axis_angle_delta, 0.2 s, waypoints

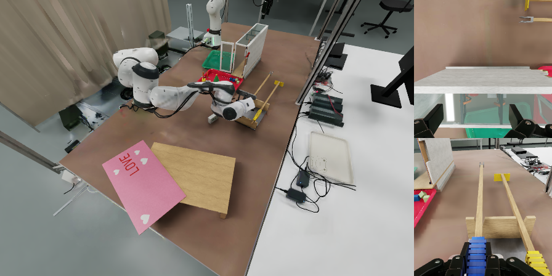R 670 -293 96, 6 87 -49, 100 -7 0, 24. L 520 291 402, 0 1 -100, -4 -100 -1, 87. Camera 846 -1158 864, -30 51 -81, 87 48 -2

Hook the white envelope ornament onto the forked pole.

right position: -0.2 0.0 -1.2; rotation: 0.85 0.50 -0.17 0.3; gripper: 0.0
left position: 0.0 0.0 0.0; gripper: 8.8
